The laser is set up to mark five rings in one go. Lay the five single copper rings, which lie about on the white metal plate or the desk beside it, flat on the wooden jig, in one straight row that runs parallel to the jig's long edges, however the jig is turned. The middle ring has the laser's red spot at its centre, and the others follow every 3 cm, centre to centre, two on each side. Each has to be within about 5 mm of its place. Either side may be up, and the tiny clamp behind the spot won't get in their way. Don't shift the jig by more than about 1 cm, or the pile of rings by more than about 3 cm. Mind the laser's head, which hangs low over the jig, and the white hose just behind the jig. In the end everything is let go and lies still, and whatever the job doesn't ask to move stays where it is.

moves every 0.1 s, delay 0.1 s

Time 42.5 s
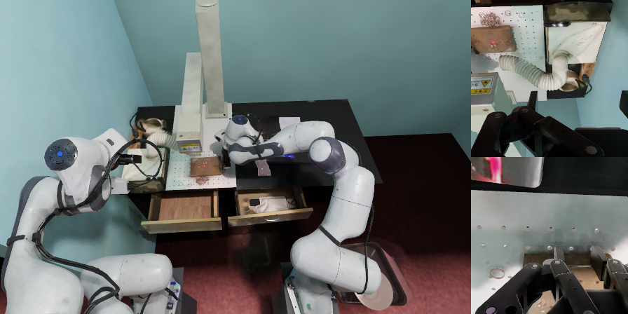C556 R486787427476597496509498400035e584671362 L406686369495585552400496497088e425649217

R486503508502503500500
R487503508502503500500
R489504508502503500500
R490504509502503500500
R491504509502503500500
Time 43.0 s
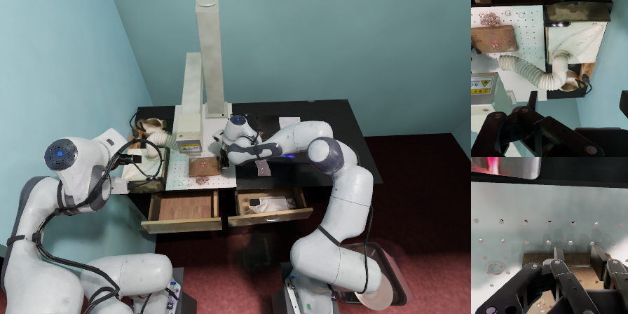C556 R484787426476597496509498400035e582672363 L406686369495585552400496497088e425649217

R491503509502503500500
R492503509502503500500
R492503508502502500500
R494503506
R496502504
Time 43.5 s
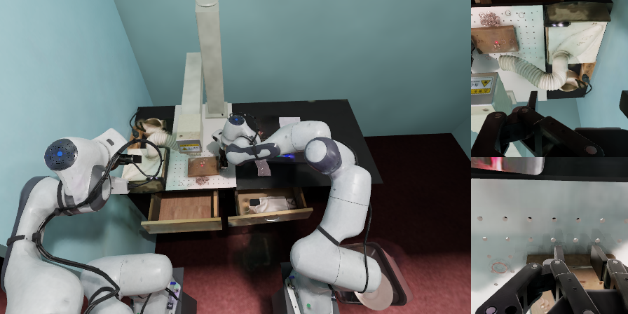C556 R482787428477597498507499400035e581672363 L406686369495585552400496497088e425649217

R499502503
R500502502
R501502501
R501503500
R501503500
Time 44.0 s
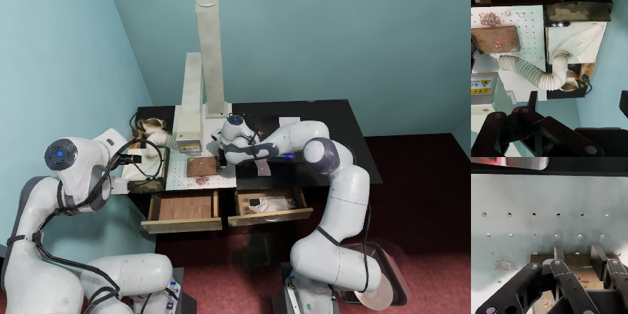C556 R482787428477597498507500400035e580672363 L406686369495585552400496497088e425649217

R501502500
hold
hold
hold
hold
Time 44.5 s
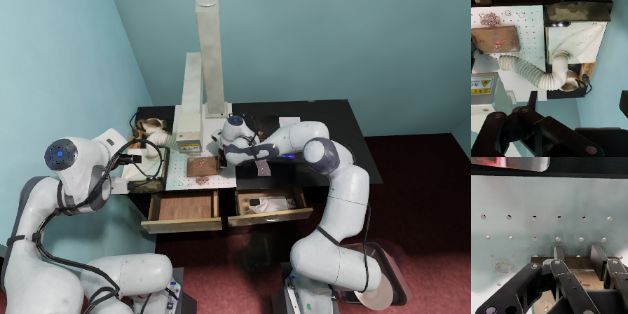C556 R482788429477597498507500400035e580673363 L406686369495585552400496497088e425649217

R499498499
R499498498
R499499498
R500500498
R501501498
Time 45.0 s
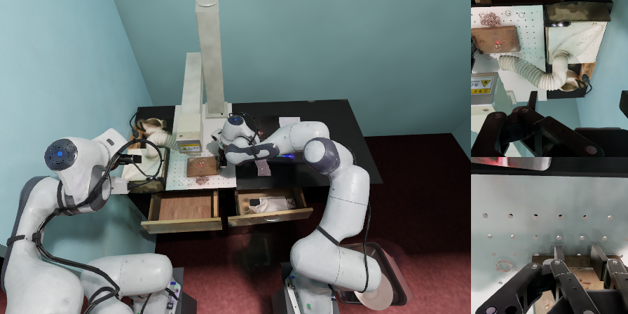C556 R482787429476597498507500400035e580673363 L406686369495585552400496497088e425649217

R501501498
R501500498
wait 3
R500500497
R500500497500501500500
R499500497
R499499497
R498499498500502500500
R498498498
R498498499
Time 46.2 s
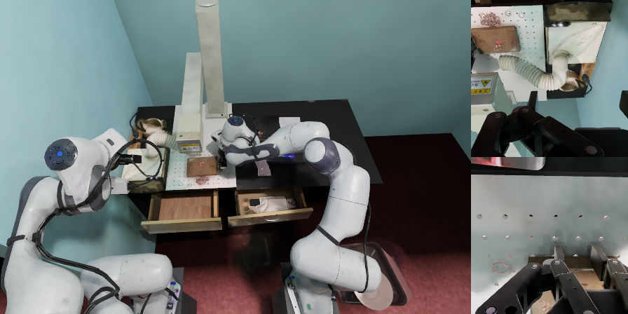C556 R481788428476597498506499400035e580673363 L406686369495585552400496497088e425649217

R499498499
R499498499
R499498499
R499498500
hold
hold
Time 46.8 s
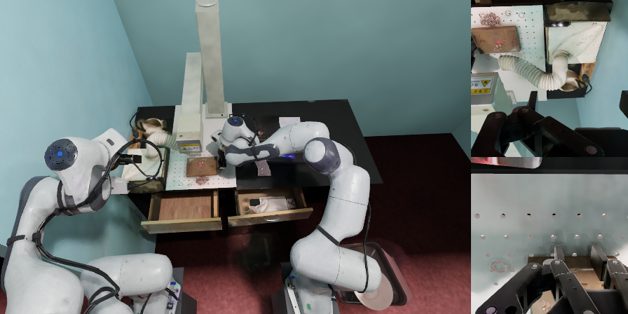C556 R481788427476597498505499400035e580673363 L406686369495585552400496497088e425649217

hold
hold
hold
hold
hold
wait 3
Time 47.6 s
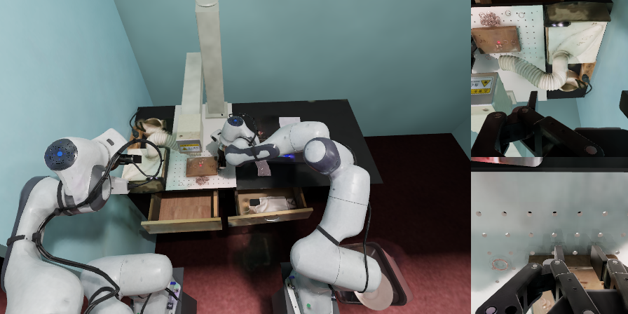C556 R481787428476597498505500400035e580673363 L406686369495585552400496497088e425649217

hold
R501502500
R501502500
hold
hold
hold
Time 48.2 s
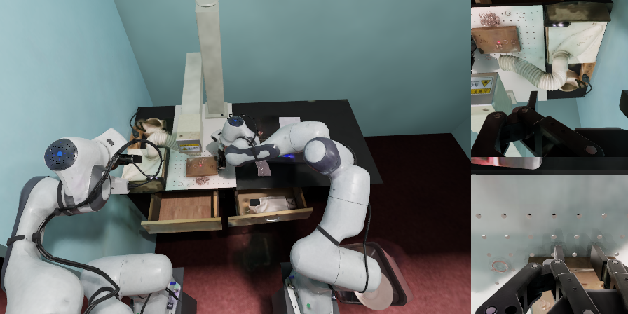C556 R481787427476597498505500400035e580672363 L406686369495585552400496497088e425649217

hold
R502494500
R505489500
R506481500
R506474499
R503470498499503502500
R500468497498506503500
R500475498497511505500
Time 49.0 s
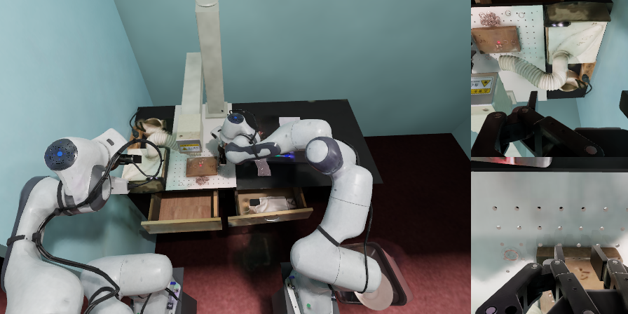C556 R482781430476597502504503400035e581669361 L406686369495585552400496497088e425649217

R501481500497514507500
R501488503498517509500
R502492505498519511500
R503495506499521512500
R505496507500521511500e505490494
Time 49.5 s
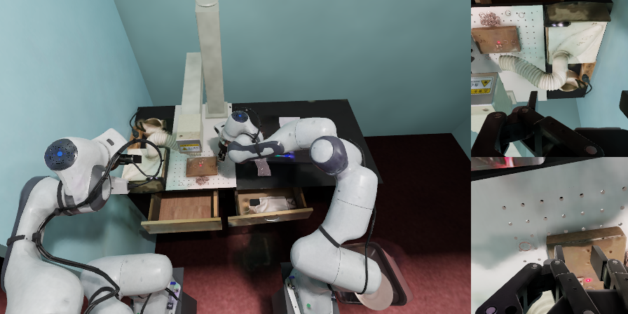C556 R481775432469595507484502401035e583665359 L406686369495585552400496497088e425649217

R506496507501521511500e501487493
R506495507501521510500
R505495508502522509500
R504496508502522508500
R503496509503521507500
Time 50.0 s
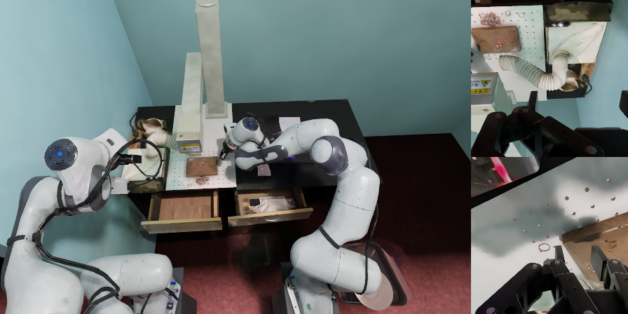C556 R483775436460589520457501410035e583662358 L406686369495585552400496497088e425649217

R502497509504521506500
R501497510505521506500
R501497511505521505500
R499498511506520505500
R498499512506520504500
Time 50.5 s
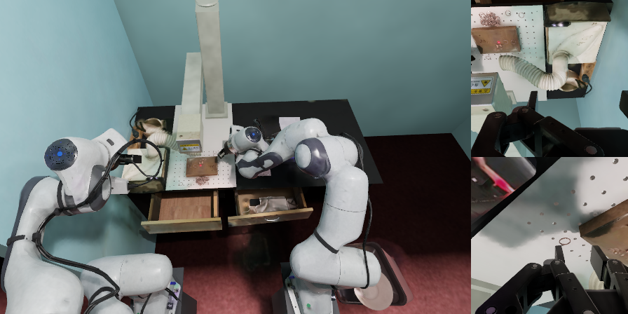C556 R484774441459583538431499428035e568656353 L406686369495585552400496497088e425649217

R491501515506519503500
R485504518505520503500
R474511521502513501500
R467518523500506499500
R471523522
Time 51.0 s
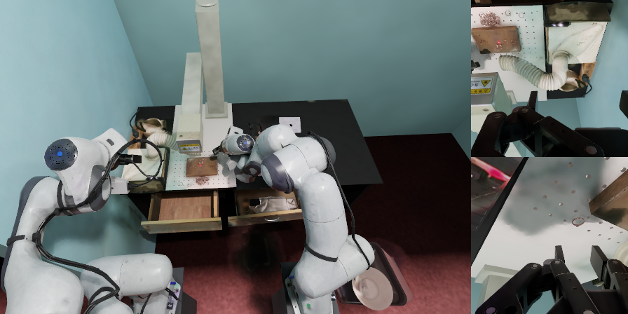C556 R479771446465579551418500443035e547654347 L406686369495585552400496497088e425649217

R484535522
R491542517
R494544512497500499500
R495541509
R496536507
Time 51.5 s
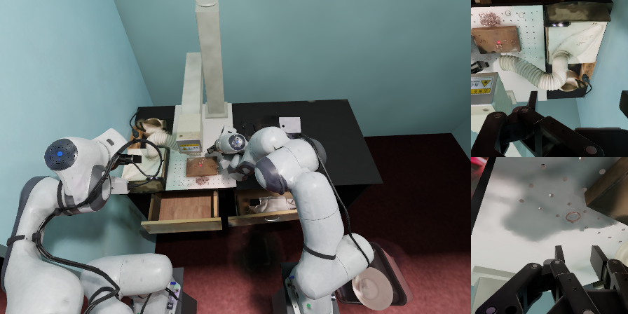C556 R474777450466579551417501444035e543660349 L406686369495585552400496497088e425649217

R496531506
R496529505
R496528504
R497527504
R497526504
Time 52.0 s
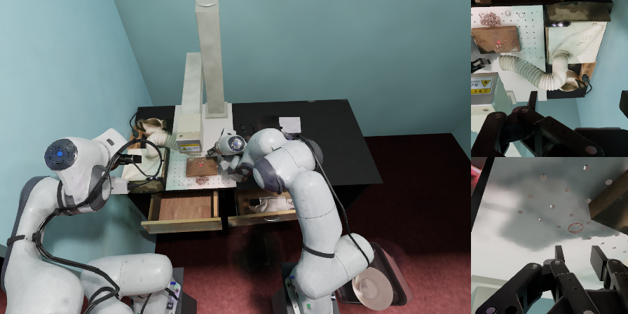C556 R474781451467580550417500444035e542663351 L406686369495585552400496497088e425649217

R497525504
R496524504
R497523503
R497523503
R497523503
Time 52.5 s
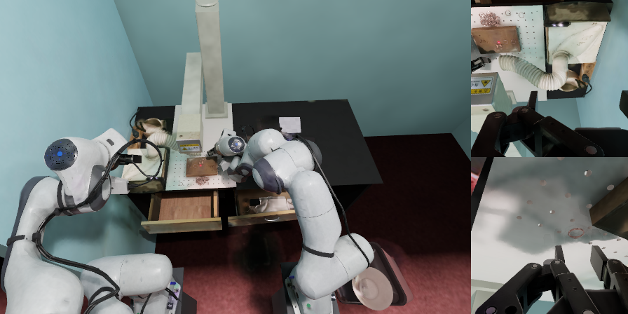C556 R474783451467580550417500444035e542665351 L406686369495585552400496497088e425649217

R497522503
R496522503
R496521503
R496521503
R496520503
R496520503
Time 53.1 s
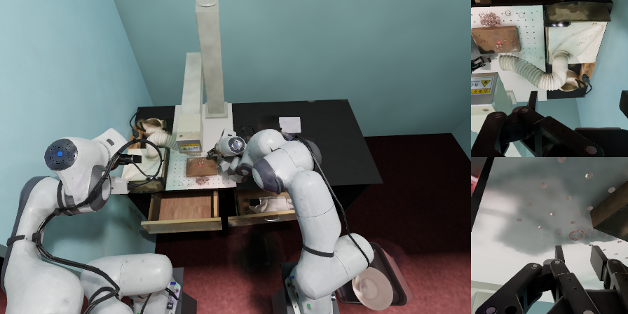C556 R474784451466580550417500445035e542665352 L406686369495585552400496497088e425649217

R497519503
R497515502
R498508502
R500502501
R502501498
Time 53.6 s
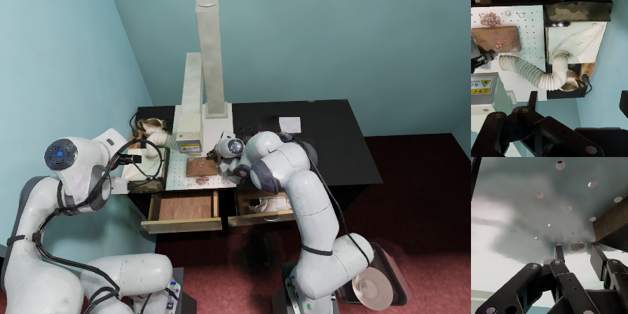C556 R472788452466579550417499444035e541669353 L406686369495585552400496497088e425649217

R503501497
R503501497
R503501497
R503501497
R503501497
R503501497
R503501497
R503501497
R503501497
R503501497
R503501497499500499465
R503501497499500499465
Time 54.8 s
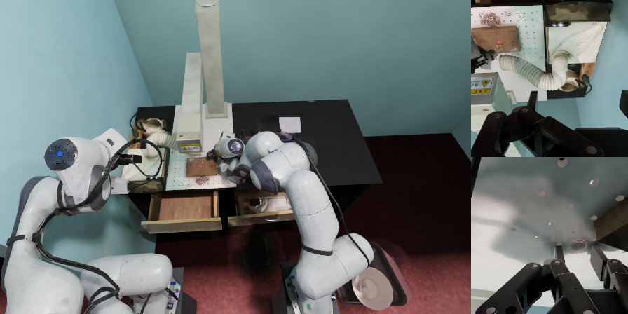C556 R472788452466579550417500444035e541670353 L406686369495585552400496497088e425649217

R503501497499500499466
R503501497499501499481
R503501497499501500483
R503501497499501500483
R503501497499500499483
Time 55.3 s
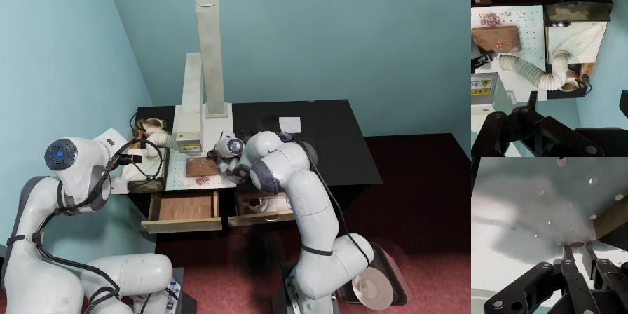C556 R472788452466580550417500444017e541669353 L406686369495585552400496497088e425649217

R503501497
R503501497
R503501497
R502501497
R502501497
R502501497
R502501497
R502501497
R502501497
R502501497
R502501497
R502501497
R502495496
R501490495
R500481496
R498472498
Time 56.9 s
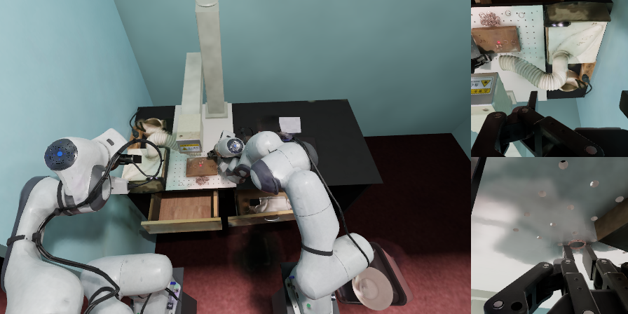C556 R473788452468581550417501444017e541668353 L406686369495585552400496497088e425649217

R489464498502499503490
R482458497504498504490
R473464488506496505490
R465472479508494506490
R462480472508494507490
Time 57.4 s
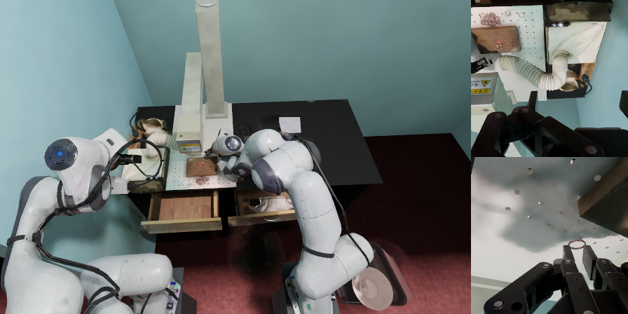C556 R469780449466579550418501442017e540664349 L406686369495585552400496497088e425649217

R462485467507495507490
R466486464505497506490
R471485466504498506490
R479484475503499505490
R484484479502500505490
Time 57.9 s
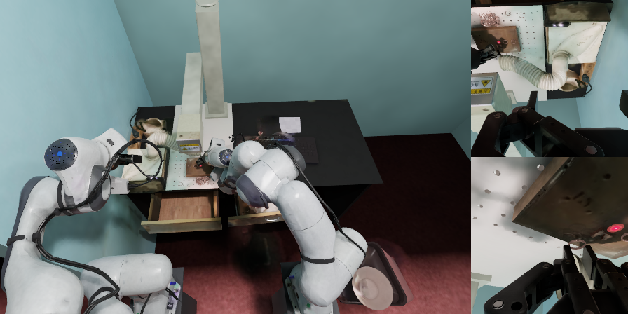C556 R457780434460575552422502437017e528662340 L406686369495585552400496497088e425649217

R488483482501500504490
R489483484501500504490
R490487487502500505490
R491490490502500505490
R492491493502500505490
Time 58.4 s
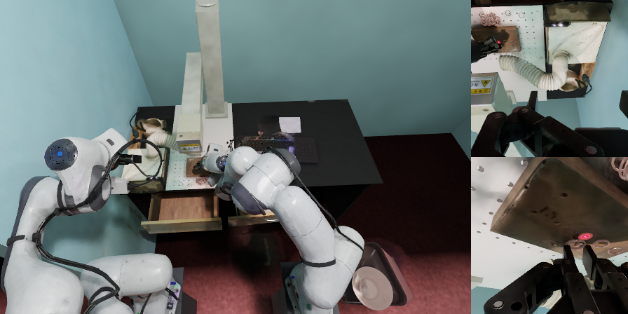C556 R456781429460576552422502437017e524661335 L406686369495585552400496497088e425649217

R492493497502500504490
R492494500502500504490
R491494502502499504490
R490495503503499505490
R489495503503499505490
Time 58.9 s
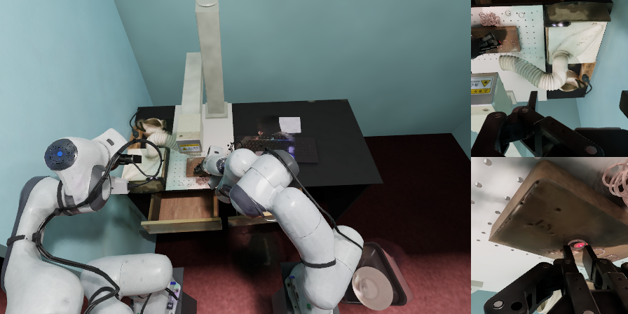C556 R457782427461576552422502438017e523661334 L406686369495585552400496497088e425649217

R488496504503499505490
R488496504503499504490
R488495504503499504490
R488496504503499504490e498506503
R488496504503499504490e498507503
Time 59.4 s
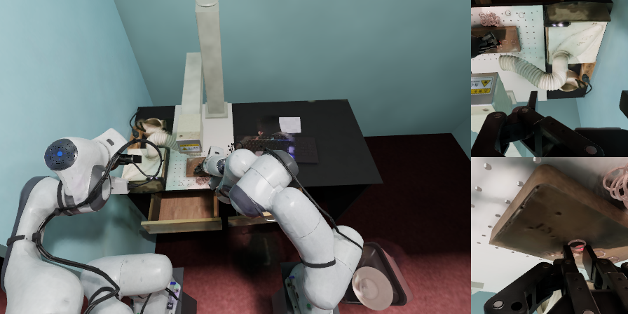C556 R457783427461576552421502438017e523661334 L406686369495585552400496497088e425649217

R487496503503498504490
R488496502502498504490
R489496503502498504490
R490496504502498504490
R492497505502499503490
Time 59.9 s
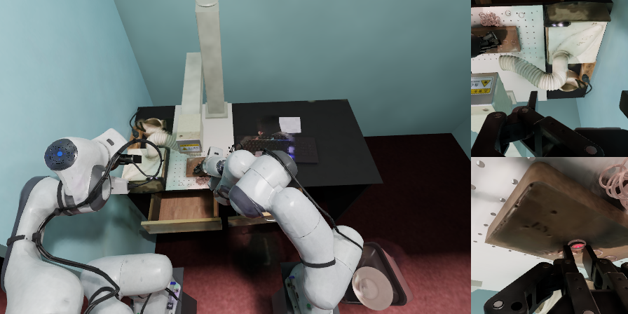C556 R456782426459575552422501438017e523662334 L406686369495585552400496497088e425649217

R494497506
R496497505
R497498503
R499499501
hold
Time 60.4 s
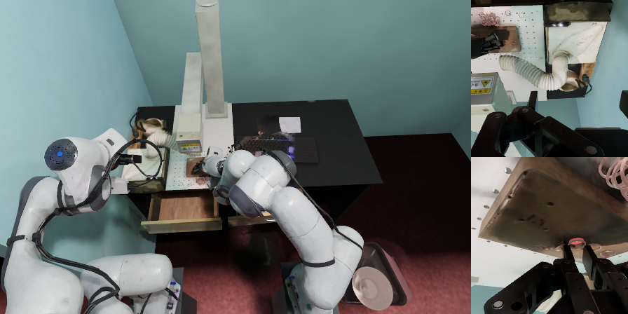C556 R454782428457573553422500437017e522663335 L406686369495585552400496497088e425649217

hold
hold
R500500499499500500518
R500500499499500500518
R501500499499500500518
R501499500500500500511
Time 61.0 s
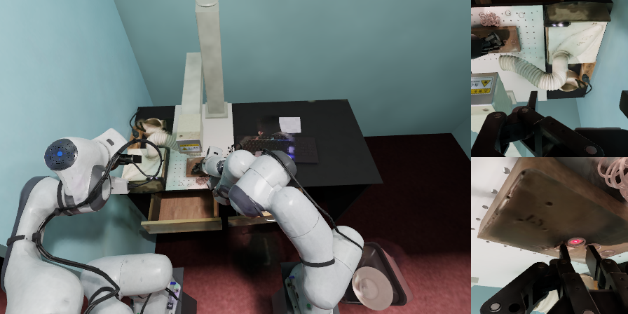C556 R454782428457573553422500437030e522663335 L406686369495585552400496497088e425649217

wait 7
R501493499
R501487499
R499483496
R498481492
R498485477500498500500
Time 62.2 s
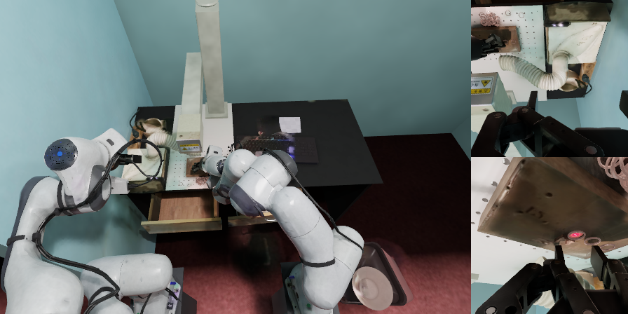C556 R453779428456572554422500437035e522662334 L406686369495585552400496497088e425649217

R500491463500498500500
R500496451501498500500
R500498445501498499500
R493498446499499498500
R487497449498499497500
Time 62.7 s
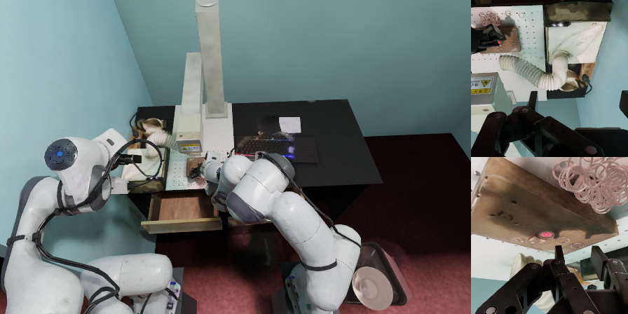C556 R450778414453571553425500434035e519659327 L406686369495585552400496497088e425649217

R478495459496500496500
R473495467495500495500e497485477
R469498476494501493500
R467501482493500494500
R473501488494501495500
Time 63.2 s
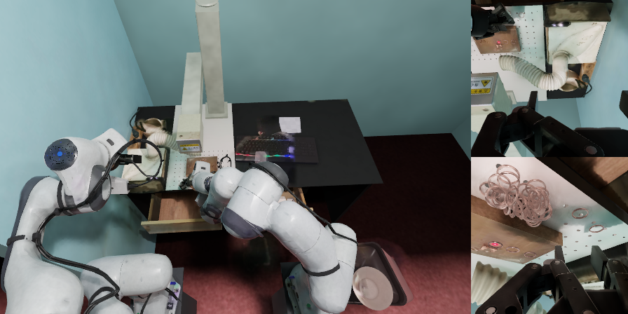C556 R440778402455575549426500433035e516657319 L406686369495585552400496497088e425649217

R480508496496501497500
R486513501498501497500
R490516503498501498500
R491520504
R493521505
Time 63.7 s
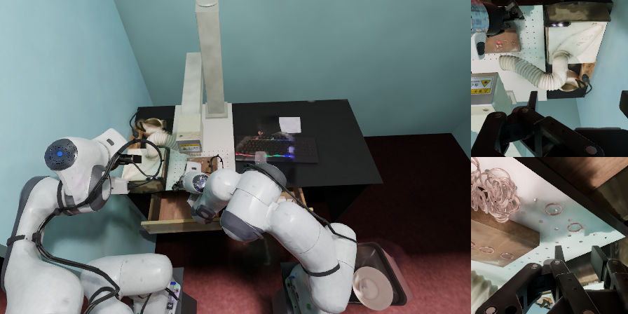C556 R433780400458578546427500432035e515658318 L406686369495585552400496497088e425649217

R494519505
R496517505
R496515505
R496513504
R496511504
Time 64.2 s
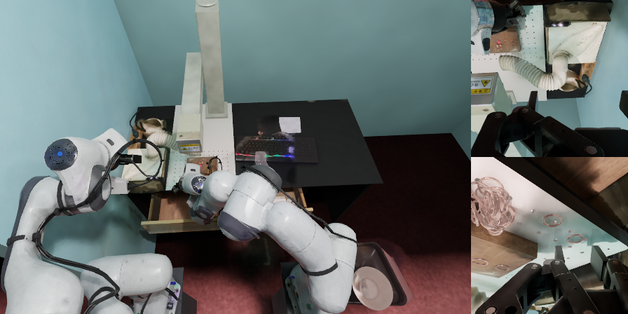C556 R432785401459579545427501432035e513661319 L406686369495585552400496497088e425649217

R496510503
R497509503
R497508502
R498508502
R497507502
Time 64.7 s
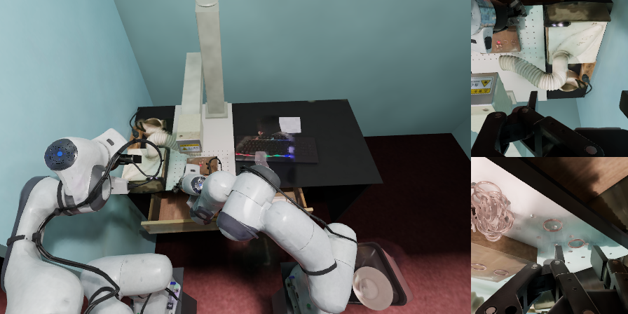C556 R432786401459579545427501432035e512663320 L406686369495585552400496497088e425649217

R497507502
R497507502
R497506502
R498506502
R498505502
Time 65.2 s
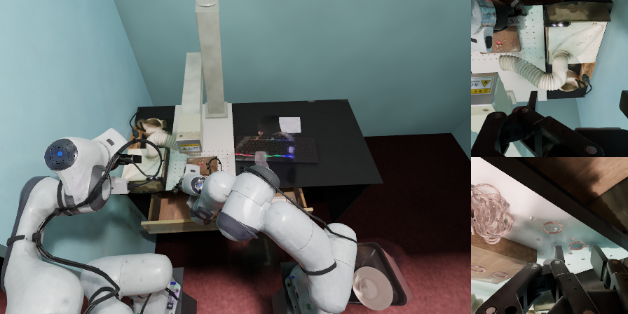C556 R432787401459579545427501432035e512663320 L406686369495585552400496497088e425649217

R498505502
R498505502
R498503502
R498502501
hold
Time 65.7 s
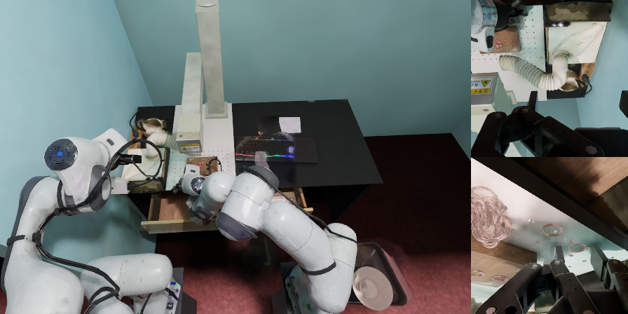C556 R431788402459579545426500433035e512664321 L406686369495585552400496497088e425649217

hold
hold
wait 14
R501501499500500499465
R501501499500500499465
R501501499500500499466
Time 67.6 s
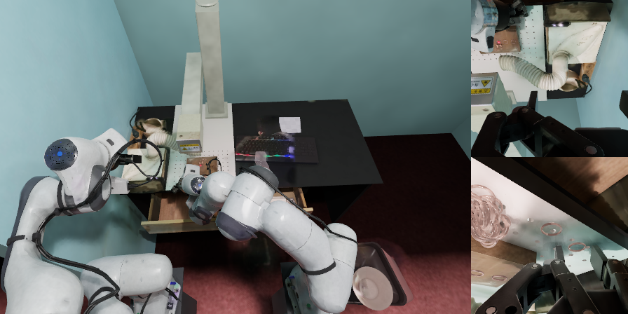C556 R430788401458579546426500433019e511664321 L406686369495585552400496497088e425649217

R503502500500501499481
R504502501500501499483
R504502501500501499483
R504502501500500499483
R504502501
R504502501
R504502501
R504502501
R504502501
R504502501
R504502501
R504502501
R504502501
R504502501
R504502501
R504502501
R504496500
R504489500
R504480500
R504472500
R512464503501503500490
R519458506503506502490
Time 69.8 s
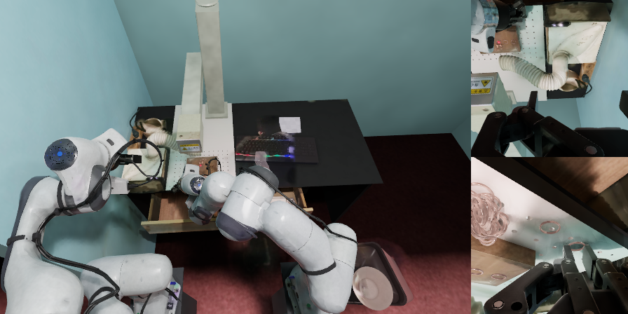C556 R431787402459579546426500433017e511664320 L406686369495585552400496497088e425649217

R531462509505510503490
R539469509506512505490
R542476511507512506490
R544482514506511505490
R532484511504507504490
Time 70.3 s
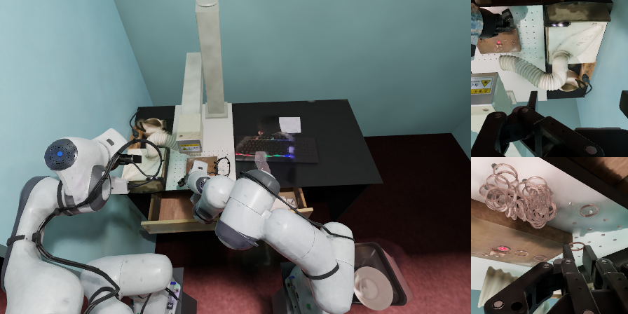C556 R444780408464574556416501445017e511660314 L406686369495585552400496497088e425649217

R529485517502505503490
R528485523501503502490
R522485520500502502490
R523485525498499501490
R520485525496496500490
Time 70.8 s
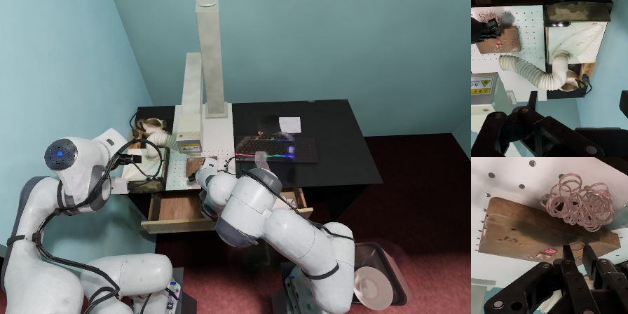C556 R455780415469574560413502451017e513659316 L406686369495585552400496497088e425649217

R515484522496494500490
R513482523495494500490
R509481521496494500490
R505481518497494499490
R500485514498494499490
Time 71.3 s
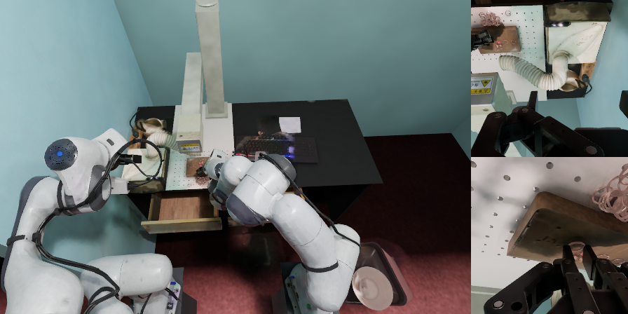C556 R463781423469578554413500450017e521657328 L406686369495585552400496497088e425649217

R497489511499494499490
R494490507500494499490
R493491505501495500490
R493493505502495500490
R493494506502495500490
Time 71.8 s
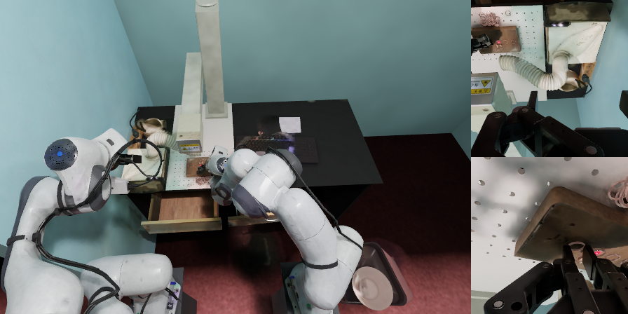C556 R464782426469580552414499449017e525657332 L406686369495585552400496497088e425649217

R493495506502495500490
R493494507502495500490
R493495507502495500490
R493495507502495500490
R494496507502495500490
R494497507502495500490
R494497507502495500490
R494497507502495500490
R494497507502495500490
R494497506502495500490
R495497506502496500490
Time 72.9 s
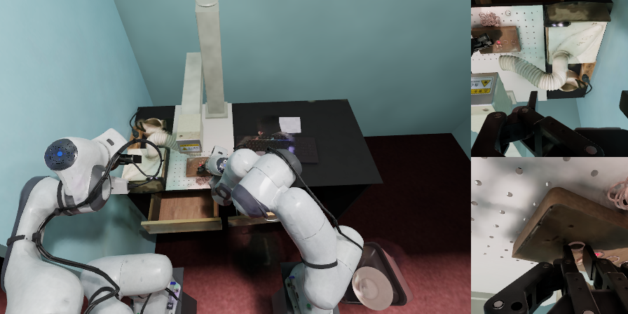C556 R464783426468580551415499448017e525657333 L406686369495585552400496497088e425649217

R496497504
R497497502
R498497500
R499497500
R500497499
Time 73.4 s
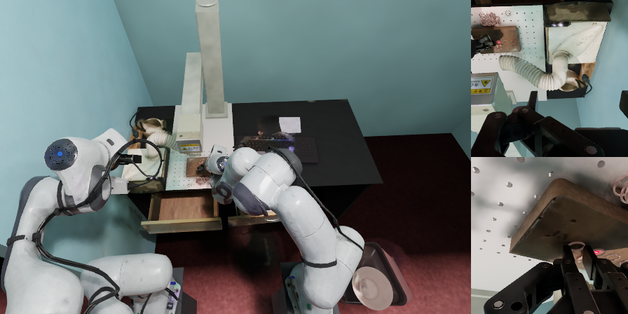C556 R463783427467579551416500445017e525658334 L406686369495585552400496497088e425649217

R500497500
R500497500
R501498499
R501498499
hold
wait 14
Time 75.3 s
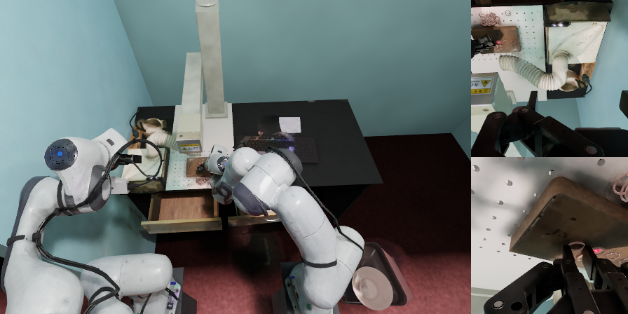C556 R463782427466579552416500445017e525658334 L406686369495585552400496497088e425649217

hold
hold
hold
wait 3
R500501501500501500518
R500501501500501500518
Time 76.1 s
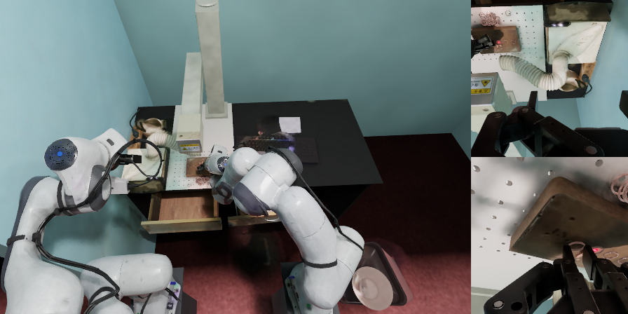C556 R463782427466579552416500445017e525658334 L406686369495585552400496497088e425649217

R500501501500501500518
R499501500499501500511
hold
hold
hold
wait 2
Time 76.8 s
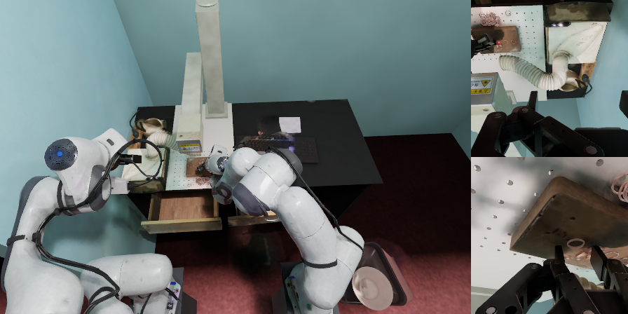C556 R463782427467579552416501445035e525658333 L406686369495585552400496497088e425649217

hold
hold
R498493501
R499487502
R499479501
R500474499
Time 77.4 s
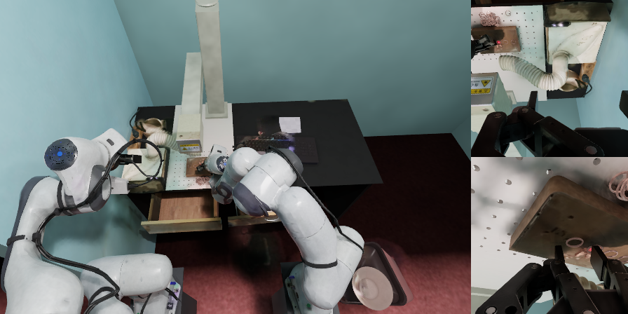C556 R462781427467579551416500446035e526657333 L406686369495585552400496497088e425649217

R502477485
R505482470499501499500
R507489456499502499500
R509492448498503498500
R508494456499503499500
